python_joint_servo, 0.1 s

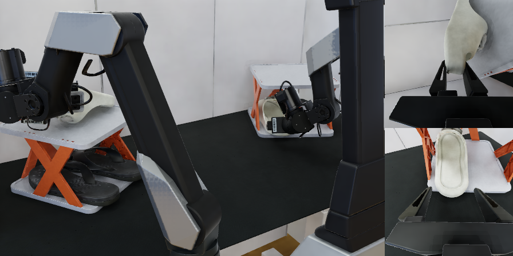R joints 26 131 -35 -71 -51 24, 422 -258 49, 79 -44 -43, -48 -88 1, 94. L joints 33 108 -53 -51 -64 102, 448 426 266, 84 -51 -19, -13 15 -98, 33. Camera -490 621 553, 79 -48 -38, -52 -85 -1
right.servo_j([0.455, 2.283, -0.612, -1.239, -0.894, 0.415])
right.gripper.move(0.094)
left.servo_j([0.580, 1.880, -0.917, -0.899, -1.113, 1.787])
left.gripper.move(0.033)

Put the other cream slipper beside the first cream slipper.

right.servo_j([0.508, 2.176, -0.482, -1.296, -0.886, 0.345])
right.gripper.move(0.095)
left.servo_j([0.568, 1.767, -0.990, -0.655, -1.075, 1.810])
left.gripper.move(0.000)
